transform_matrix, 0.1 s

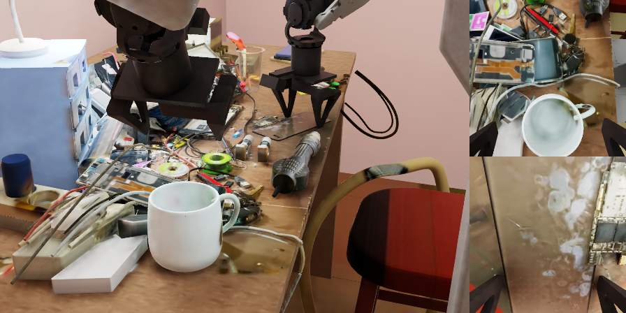R 384 -357 13, -1 0 -100, 87 -48 -1, 81. L 415 162 171, 5 -53 -85, -100 -8 -1, 89. Camera 124 810 439, 30 -87 -40, -94 -33 0
right matrix: 0.485 0.875 -0.007 0.384 0.875 -0.485 -0.001 -0.357 -0.004 -0.005 -1.000 0.013; gripper: 0.081
left matrix: 0.064 -0.997 0.053 0.415 -0.847 -0.082 -0.525 0.162 0.528 -0.012 -0.849 0.171; gripper: 0.089

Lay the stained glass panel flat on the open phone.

right matrix: 0.476 0.879 -0.002 0.385 0.879 -0.476 0.003 -0.355 0.001 -0.003 -1.000 0.010
left matrix: 0.064 -0.997 0.053 0.415 -0.847 -0.083 -0.525 0.163 0.527 -0.012 -0.850 0.171
